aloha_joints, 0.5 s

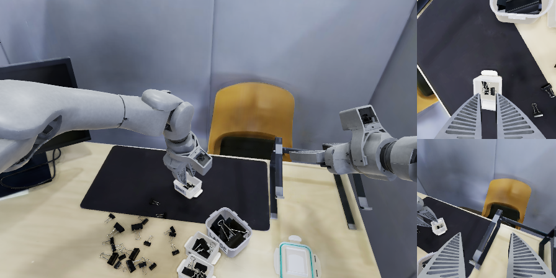R joints -49 -73 -14 -123 113 -64 -32, 595 -211 290, 70 32 -64, 42 -91 0, 88. L joints -20 25 127 -78 -21 14 -49, 657 113 81, 28 -5 -96, -80 54 -26, 27. Camera 20 12 800, 76 5 -65, 9 -100 3
[-0.353, 0.435, 2.220, -1.368, -0.363, 0.239, -0.863, 0.23, -0.849, -1.271, -0.241, -2.142, 1.964, -1.117, -0.560, 0.74]

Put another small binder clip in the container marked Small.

[-0.363, 0.451, 2.358, -1.159, -0.667, 0.253, -1.057, 0.24, -0.849, -1.271, -0.241, -2.142, 1.964, -1.117, -0.560, 0.75]
